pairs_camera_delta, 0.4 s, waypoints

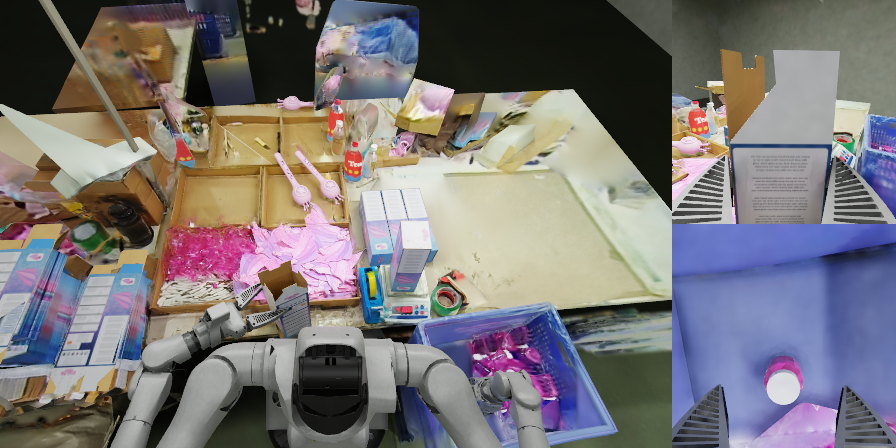R 490 635 1260, -1 56 83, -6 -83 56, 115. L -184 218 1053, 79 -37 50, 59 67 -44, 101. Camera 1280, 3 -56 -82

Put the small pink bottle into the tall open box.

R: position x=-1 y=+13 z=+21 rotation rx=-0.3 ry=+2.0 rz=+5.0 grip=-26 | L: position x=+2 y=-8 z=-10 rotation rx=-0.2 ry=-0.1 rz=+0.0 grip=-10
